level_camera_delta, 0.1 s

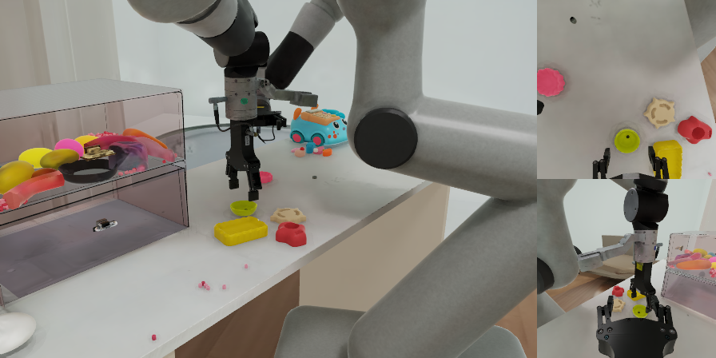R -18 234 1014, 3 0 -100, -100 0 -3, 69. L -49 327 892, 1 100 0, 52 0 -85, 68. Camera 380, 0 33 94, 100 0 0

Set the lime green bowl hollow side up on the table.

R500500500500500500501 L498468502501500500501
